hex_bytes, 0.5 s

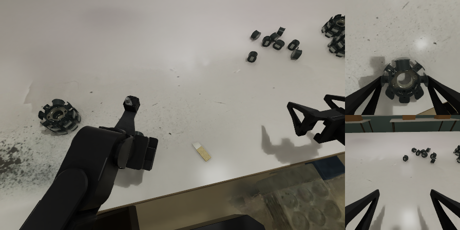R 333 348 225, -20 38 90, 98 0 22, 99. L -94 418 137, 8 95 31, 97 -1 -23, 84. Camera 460, 1 88 48, 100 -1 0

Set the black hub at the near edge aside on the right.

80080080080080080002B8118107F48067FA7F14C5
